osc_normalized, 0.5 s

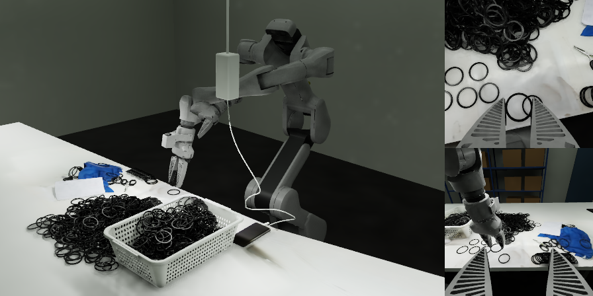R 335 -260 217, 92 0 -38, -1 -100 -2, 119. L 525 -157 69, 26 -5 -96, -20 -98 0, 52. Camera 1743 1194 879, -70 -62 -34, -66 75 0

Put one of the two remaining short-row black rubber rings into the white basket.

[0.000, 0.000, 0.000, 0.000, 0.000, 0.000, -0.98, 0.294, 0.552, 0.399, 0.011, -0.119, 0.232, 0.25]
